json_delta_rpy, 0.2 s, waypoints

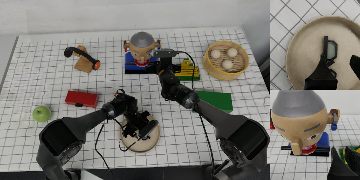R 457 -107 203, 84 1 -54, 1 -100 0, 19. L 187 -4 51, -26 -22 -94, -67 74 1, 49. Camera 4 3 857, 44 1 -90, -3 -100 -3

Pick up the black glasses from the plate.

{"right": {"rotation": {"roll": -0.1, "pitch": 0.0, "yaw": 0.0}}, "left": {"position": {"x": -1.2, "y": -4.5, "z": -13.7}, "rotation": {"roll": 0.0, "pitch": 0.3, "yaw": 0.8}, "grip": 0.50}}
